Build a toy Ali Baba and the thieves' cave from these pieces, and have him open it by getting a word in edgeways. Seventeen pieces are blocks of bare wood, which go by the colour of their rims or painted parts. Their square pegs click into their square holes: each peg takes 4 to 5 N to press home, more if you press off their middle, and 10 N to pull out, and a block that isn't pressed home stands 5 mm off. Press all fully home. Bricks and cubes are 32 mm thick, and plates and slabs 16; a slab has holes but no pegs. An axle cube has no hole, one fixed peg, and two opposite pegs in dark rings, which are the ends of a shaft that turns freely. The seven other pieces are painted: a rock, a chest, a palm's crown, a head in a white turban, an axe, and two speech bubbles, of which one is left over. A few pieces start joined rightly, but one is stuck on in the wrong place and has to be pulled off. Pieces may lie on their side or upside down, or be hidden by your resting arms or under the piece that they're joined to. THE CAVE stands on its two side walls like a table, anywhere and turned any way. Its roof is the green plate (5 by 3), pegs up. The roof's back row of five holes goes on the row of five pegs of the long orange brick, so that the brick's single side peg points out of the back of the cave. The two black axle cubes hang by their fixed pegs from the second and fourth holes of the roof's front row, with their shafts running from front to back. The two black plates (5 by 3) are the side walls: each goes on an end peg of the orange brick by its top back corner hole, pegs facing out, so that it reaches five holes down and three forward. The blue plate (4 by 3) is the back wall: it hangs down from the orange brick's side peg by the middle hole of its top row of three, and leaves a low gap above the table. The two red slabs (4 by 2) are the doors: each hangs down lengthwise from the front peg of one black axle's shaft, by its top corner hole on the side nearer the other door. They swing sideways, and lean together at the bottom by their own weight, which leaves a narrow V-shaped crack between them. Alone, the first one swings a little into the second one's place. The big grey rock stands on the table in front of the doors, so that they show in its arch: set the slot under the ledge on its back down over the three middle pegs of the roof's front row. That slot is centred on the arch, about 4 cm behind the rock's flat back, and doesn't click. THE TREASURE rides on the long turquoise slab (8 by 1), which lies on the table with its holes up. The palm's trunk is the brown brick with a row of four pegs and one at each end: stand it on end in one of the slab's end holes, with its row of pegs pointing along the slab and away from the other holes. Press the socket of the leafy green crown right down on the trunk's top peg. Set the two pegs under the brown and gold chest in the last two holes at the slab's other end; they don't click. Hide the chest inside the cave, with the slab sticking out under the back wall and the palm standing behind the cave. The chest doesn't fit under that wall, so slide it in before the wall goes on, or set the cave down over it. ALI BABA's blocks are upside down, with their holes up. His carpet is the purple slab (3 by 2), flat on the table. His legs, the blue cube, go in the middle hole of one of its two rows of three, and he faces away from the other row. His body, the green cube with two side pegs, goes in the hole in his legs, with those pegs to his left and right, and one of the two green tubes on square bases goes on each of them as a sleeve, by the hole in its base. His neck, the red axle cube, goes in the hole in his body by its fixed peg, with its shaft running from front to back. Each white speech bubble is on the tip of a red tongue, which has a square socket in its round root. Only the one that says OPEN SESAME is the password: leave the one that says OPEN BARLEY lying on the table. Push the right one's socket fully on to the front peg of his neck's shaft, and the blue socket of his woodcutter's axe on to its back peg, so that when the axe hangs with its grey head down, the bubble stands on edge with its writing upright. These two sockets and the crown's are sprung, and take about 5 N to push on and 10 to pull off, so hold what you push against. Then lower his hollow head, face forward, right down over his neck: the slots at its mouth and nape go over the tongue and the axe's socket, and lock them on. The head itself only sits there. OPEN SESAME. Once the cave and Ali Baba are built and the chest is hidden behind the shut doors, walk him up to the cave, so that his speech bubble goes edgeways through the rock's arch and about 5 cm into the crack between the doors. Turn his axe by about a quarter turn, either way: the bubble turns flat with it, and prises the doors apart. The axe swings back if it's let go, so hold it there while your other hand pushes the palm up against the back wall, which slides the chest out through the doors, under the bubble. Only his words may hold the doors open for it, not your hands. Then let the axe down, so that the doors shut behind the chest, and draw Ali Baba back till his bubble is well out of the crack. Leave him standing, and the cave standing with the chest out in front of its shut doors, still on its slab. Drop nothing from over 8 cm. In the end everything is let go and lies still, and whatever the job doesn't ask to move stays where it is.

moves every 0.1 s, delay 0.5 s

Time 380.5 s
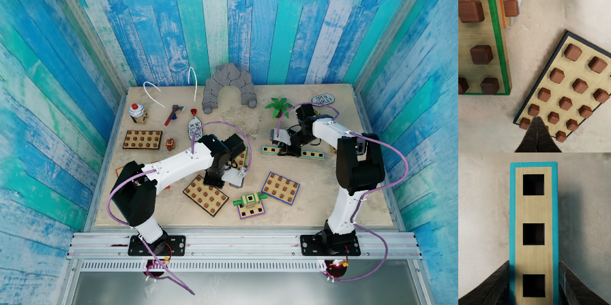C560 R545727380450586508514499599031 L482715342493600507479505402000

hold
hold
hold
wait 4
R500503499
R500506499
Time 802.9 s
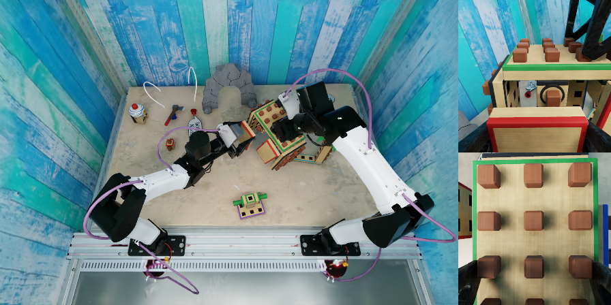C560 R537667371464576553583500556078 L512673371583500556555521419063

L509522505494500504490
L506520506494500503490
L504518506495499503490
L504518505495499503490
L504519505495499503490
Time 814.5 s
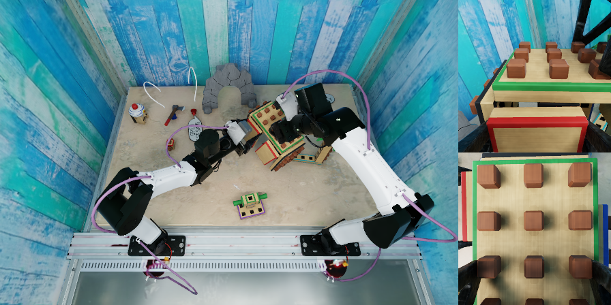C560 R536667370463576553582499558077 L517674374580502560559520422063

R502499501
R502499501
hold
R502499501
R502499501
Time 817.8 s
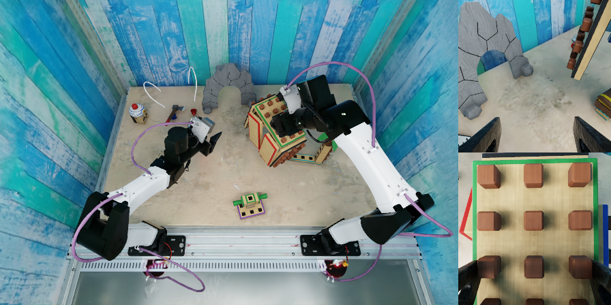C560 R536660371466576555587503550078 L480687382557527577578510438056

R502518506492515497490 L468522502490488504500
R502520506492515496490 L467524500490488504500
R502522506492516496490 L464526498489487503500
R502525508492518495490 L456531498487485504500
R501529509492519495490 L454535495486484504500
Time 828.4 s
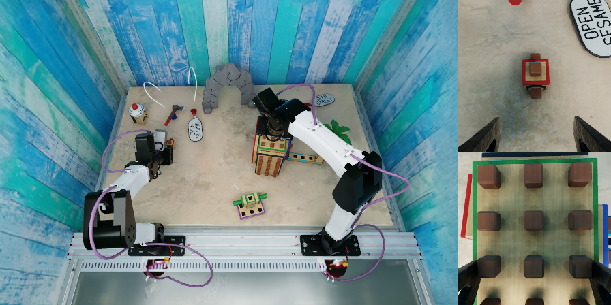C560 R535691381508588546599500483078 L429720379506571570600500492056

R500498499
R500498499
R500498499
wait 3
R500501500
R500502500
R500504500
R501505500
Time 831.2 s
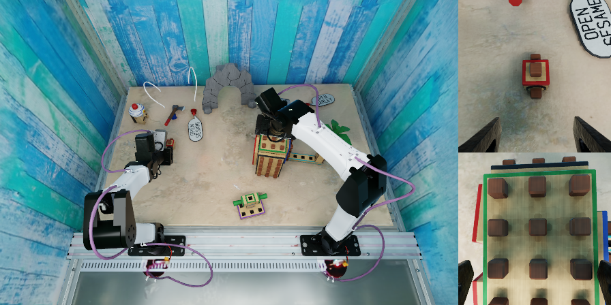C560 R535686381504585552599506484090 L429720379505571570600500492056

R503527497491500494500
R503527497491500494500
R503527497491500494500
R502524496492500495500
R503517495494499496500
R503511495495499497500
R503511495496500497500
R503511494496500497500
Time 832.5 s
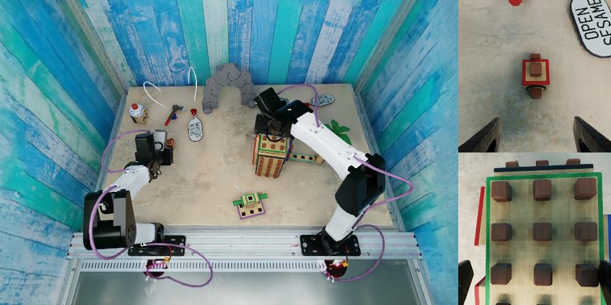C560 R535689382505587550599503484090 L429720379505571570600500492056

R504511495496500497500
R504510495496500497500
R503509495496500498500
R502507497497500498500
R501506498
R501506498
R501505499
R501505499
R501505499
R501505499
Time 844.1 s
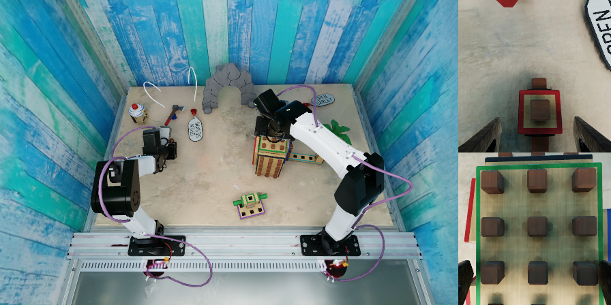C560 R535691381507588547599501484090 L429730391505571571600500493056

R500502499 L499501498
R500502500 L500501498
hold
L500501498
R500502500 L499501498
L500501498
R500502500 L500501498
L500501498
R500502499
R500502499 L500501498
R500502499 L500501498
R500502499 L501501498
R500502499 L500501498
R500502499
L500501498
R500502500 L501501499
L501501498
hold
R500502500 L500501498500500500460
L500501498500500500460
L500501498500500500462
R500502500 L500501498500500500470
R500502500 L500501498500500500470
L500501499500500500470
R500502499
R500502499
R500502499
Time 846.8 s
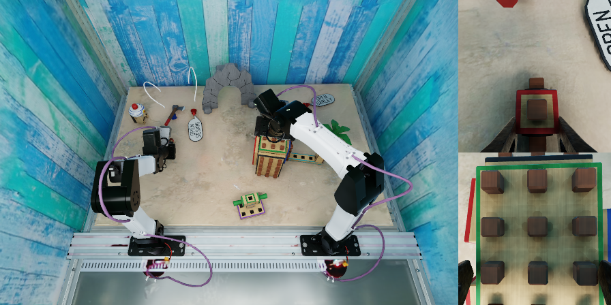C560 R535691381507588547599501484090 L429730391505571571600500493030

R500502500
hold
hold
R500502499 L500501498
R500502499
R500502500
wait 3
R500502499
R499493495 L500490499
R498484490 L500480499
R498473485 L501470499499500499490
R496463481 L502461502
R493453485503497505500 L511465507499500493490
R493449489505495507500 L519474508497499487490
R494444490507490511500 L530483505494499481490
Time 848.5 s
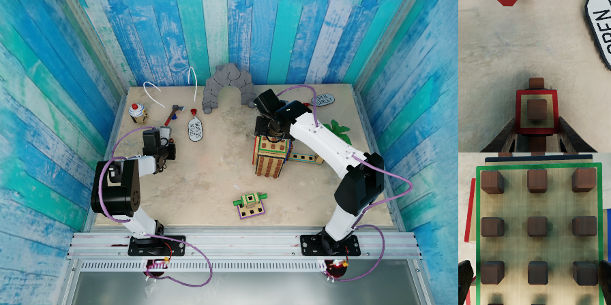C560 R536691380508588546599500484090 L429730390505571570600500493031

R491438489508485514500 L539485503492500476490
R492445490508486514500 L533487503493500480490
R491439488511483516465 L535486503492499478490
R492438487512480517465 L538488501489499476490
R492446489511484515482 L533490501491500480490
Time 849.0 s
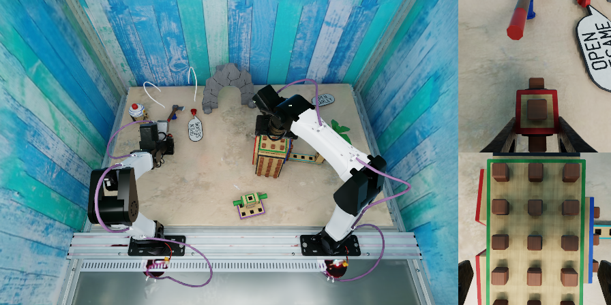C560 R535683376508589545599498487090 L430721391507571570600496495030

R490443489514481516500 L535490501489500479490
R488442488516479516500 L538491498486499478490
R487440487518476518500 L544487497484499475490
R486440487521474519500 L546484495483499474490
R484446487523473518500 L545484492481498473490
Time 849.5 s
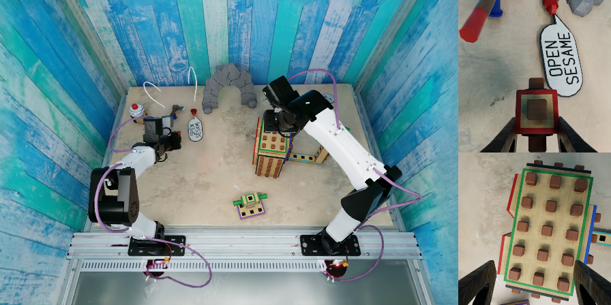C560 R534669373490587548599509506056 L442716392523572565596471498031

R482451488524472516500 L545485489479498474490
R480455489525472515500 L545485487477498474490
R479455491527472515500 L545484485476498475490
R479459491529472515500 L543483484475498476490
R479460491530472515500 L542482482474498477490
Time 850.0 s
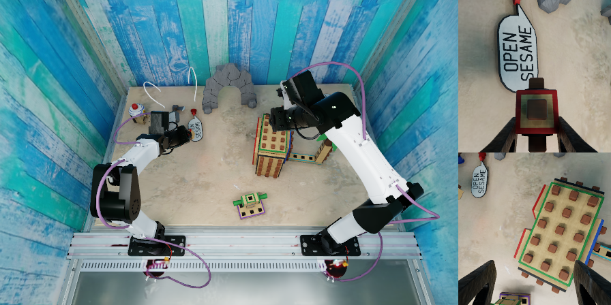C560 R533659369471580553595517526056 L453712392537573558587451505031

R480464492532472514500 L541481481473498478490
R479465493534472514500 L540480479472498479490
R480471492535472513500 L539479477471498480490
R480474492536472512500 L538479476470499480490
R482478491537473511500 L537478475469499481490
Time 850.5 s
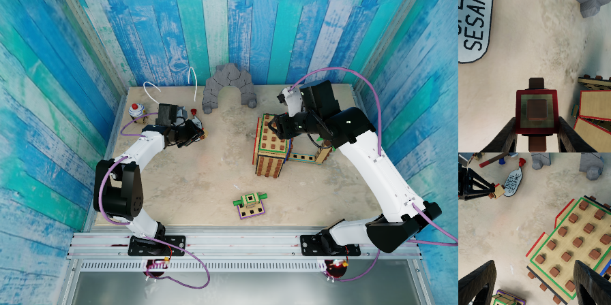C560 R531658365451569553582518554056 L467707389555571544571433521031

R483481490539474511500 L536478474469499482490
R484485489539475510500 L535477472468499483490
R486486488539476510500 L534475471467499484490
R487484488537478509500 L532474472467500485490
R489483488536479509500 L531474471466500486490
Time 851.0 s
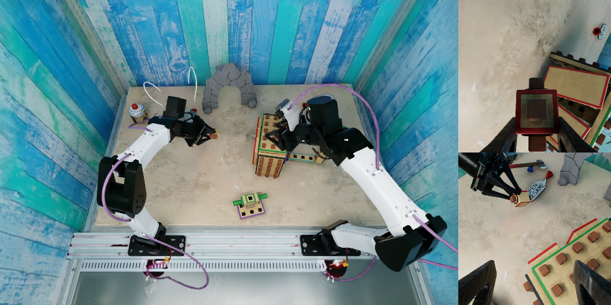C560 R527667363432554549562507578056 L481699384570567527553427544031

R490471490531484509500 L522481477473500490490
R492470490528486509500 L520482476474501491490
R492469490527487509500 L519482477475501492490
R494471490523488508500 L517484480478501493490
R490470493520490508500 L516484481479502493490
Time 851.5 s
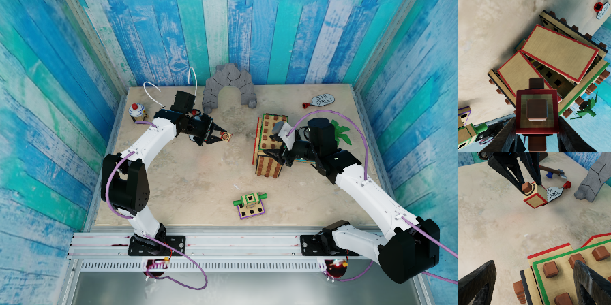C560 R526681360422544544545491589056 L491692378579561512541435564031

R487466497518492508500 L514485482480502494490
R486468498515493508500 L514485483481502494490
R488471497513494507500 L511487485485502495490
R489473495511494506500 L510488486485502496490
R491472495511494506500 L510488487486502496490
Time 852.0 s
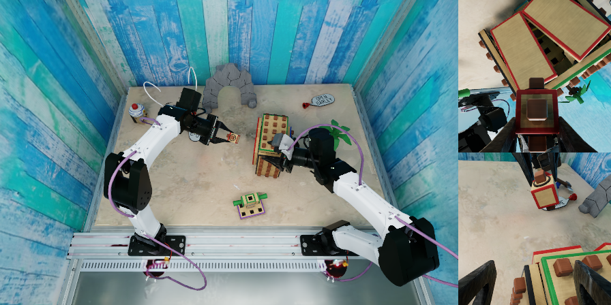C560 R525685358417536542536478591056 L497687373583556501535447578031

R492473495510494506500 L511487486486503495490
R492473495510495506500 L510489486487503496490
R492473495510495506500 L509489487487503496490
R492472495510495506500 L509488487487503496490
R492473495510495506500 L508489488488503496490
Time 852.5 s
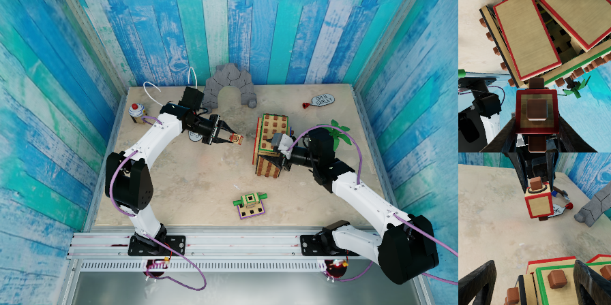C560 R524684359416532543535473590056 L499684370585553495532456584031

R492473495510495506500 L507491489489503496490
R492473495510494506500 L506493490490502497490
R492473495510494506500 L506493491491502497490
R493473495510495506500 L506493491492503497490
R493472494510495506500 L506494491492503497490
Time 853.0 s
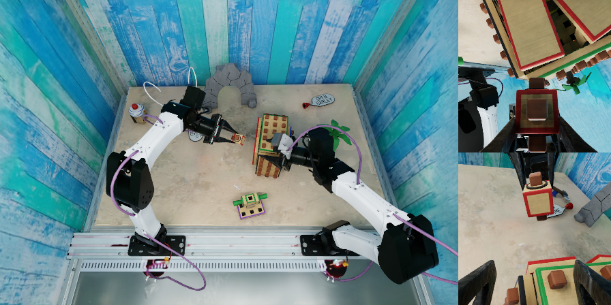C560 R524684359416532543535473590056 L501682369586551492532460586031

R493472494510495506500 L506494491492503497490
R493472494510495506500 L506494491492503497490
R493472494510495506500 L506494491492503497490
R493472494510495506500 L506494491492503497490
R493474494510495505500 L505494491492503497490
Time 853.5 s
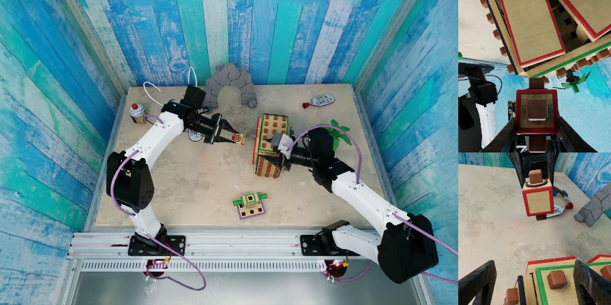C560 R524684359416532543535473590056 L501682368586550491531462587031

R494477495508495505500 L505494491492503498490
R496485497505497503500 L505494491492503498490
R497490498503498502500 L506494491492503497490
R498491498503498502500 L506494492493503497490
R498491499503498502500 L506494491493503497490
R498491499503498502500 L505494491492503497490
R499492499502498501500 L505494491492503498490
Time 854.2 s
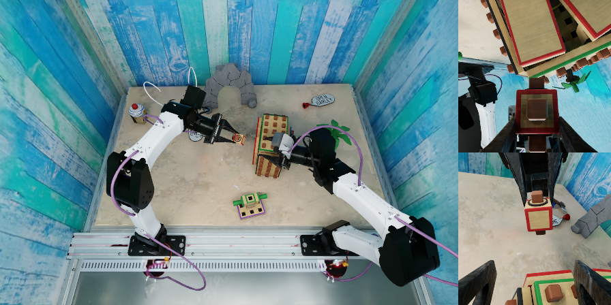C560 R522680358413527542534469589056 L501682368586550491531462587031

R499493499 L505494491492503498490
R499493499 L505494491493503497490
R499493499 L506494492493503497490
R499493499 L506494492493503497490
R499493500 L505494491492503498490
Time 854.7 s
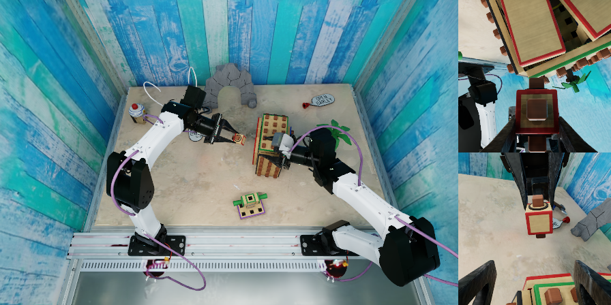C560 R522679358413526542533468589056 L501682368586550491531462587031

R499493500 L505494491492503498490
R499493500 L505494491493503497490
R499493500 L506494492493503497490
R499493500 L505494492493503497490
R499493500 L505494491493503497490
R500494500 L505495491493503497490
R500495500 L505495491492503498490
R500496500 L505495491493503498490
R500496501 L505495491493503497490
R501496501 L505494491493503497490
R501496501 L505495491492503497490
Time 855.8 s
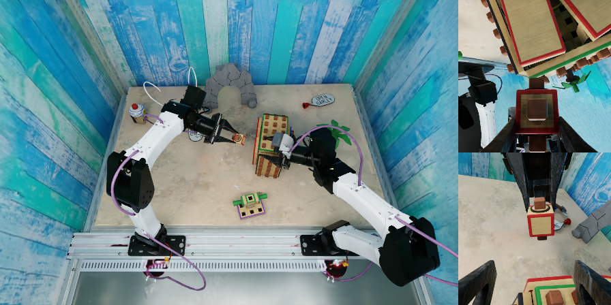C560 R522678358412525541532468589056 L501682368586550491531462587031

R501497501 L505494491493503497490
R501497501 L505495491493503498490
R501497501 L505495491493503498490
R501497501 L505495491493503498490
R501497501 L505495491493503497490
R501497501 L505494491493503497490
R501497501 L505495492493502498490
R501498501 L504495493494502498490
L504495494494502498490
L503495495494502498490
L503495495495502498490
L503495495495502498490
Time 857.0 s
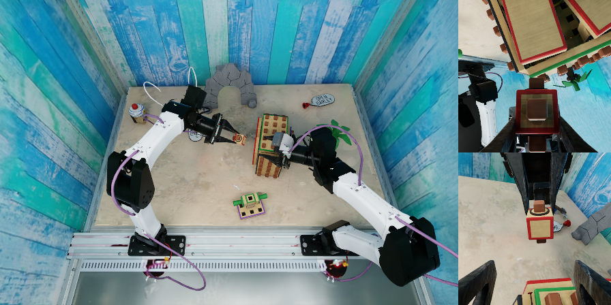C560 R522677358412524540532467589056 L501682368586549490531463587031

L503495494495502498490
L503495494495502498490
L503495495495502498490
L503495495495502498490
L503495495495502498490
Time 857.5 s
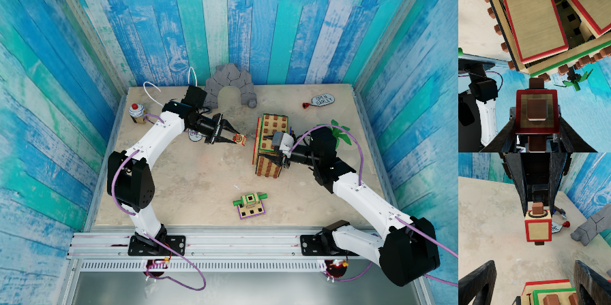C560 R522677358412524540532467589056 L502682368586549489532464588031

L503495495495502498490
L503495495495502498490
L503496495496501498490
L502497495497501499490
L502498495497501499490
L502498495497501499490
L502498495497501499490
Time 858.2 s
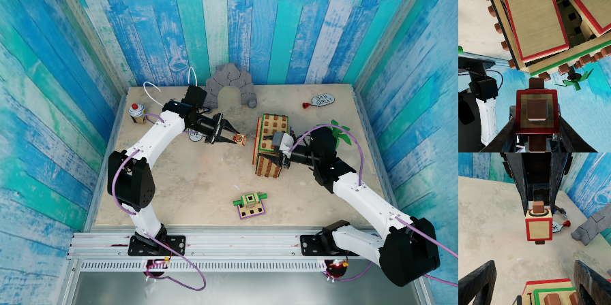C560 R522677357412525540532467589056 L502681367586549489532464588031

L502498495496501499490
L501498495496501499490
L501498495496501499490
L502498495497501499490
L502497496497501499490
L502498496497501499490
L501498495497501499490
L501498496497501499490
L502498495497501499490
L502498495497501499490
L501498496497501499490
L501498495496501499490
L501498495496501499490
L501498496497501499490
L502498496497501499490
L502497496497501499490
L501498496497501499490
L501498496497501499490
L502497496497501499490
L502498496497501499490
L501498496497501499490
L501498496497501499490
L501498496497501499490
L502498496497501499490
L502498496497501499490
L501498496497501499490
L501498497
L501498497
L501498497
L502498498
L502498498
L502498498
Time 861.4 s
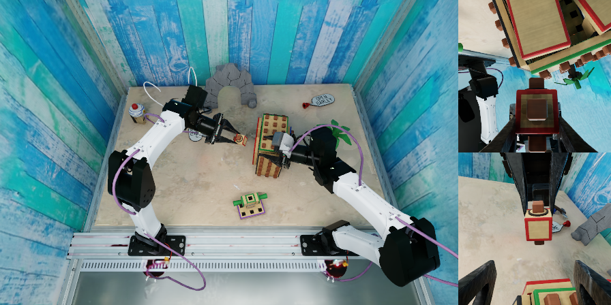C560 R522677357412525540532467589056 L502681367587548488532465588031

L501498498
L502498498
L501498498
L501498498
L501498498
L501498499
L501499499
L501499499
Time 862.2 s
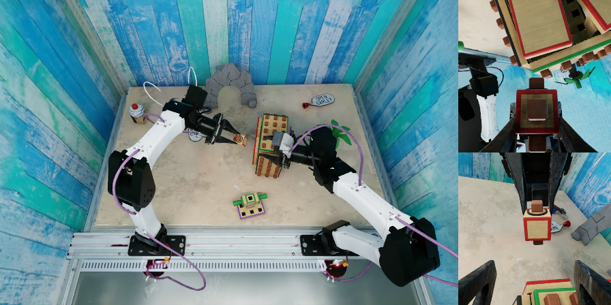C560 R522677357412525540532467589056 L502681367587548487532466588031

L501499499
L501499499
hold
L501499499
L501499499
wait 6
R492502504
R484504508
R478506513
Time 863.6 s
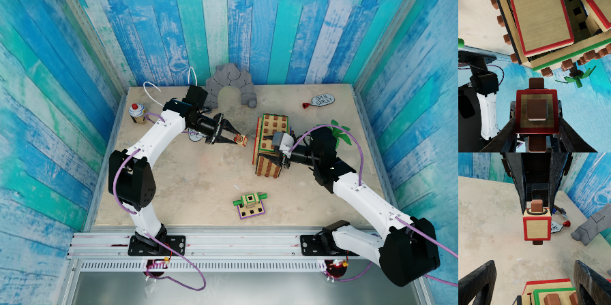C560 R522677357412525540532467589056 L502680366587547486532467589031

R475508516
R479506517
R481504517501504501500
R488501514501504502500
R489501513500504502500
R489502512500504501500
R490502510500503501500
R490503510499503501500
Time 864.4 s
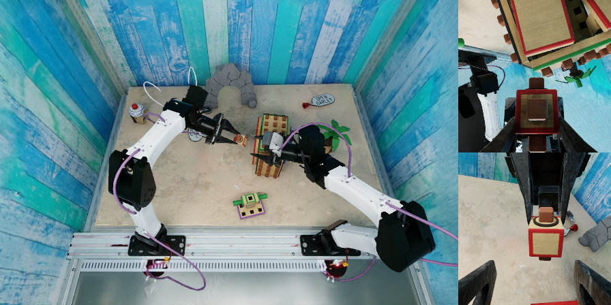C560 R514680359411526537528467590056 L502680366587547486532467589031

R491503510499504501500
R492503509499504501500
R492504509499504501500
R492504510499504501500
R490505510499503501500
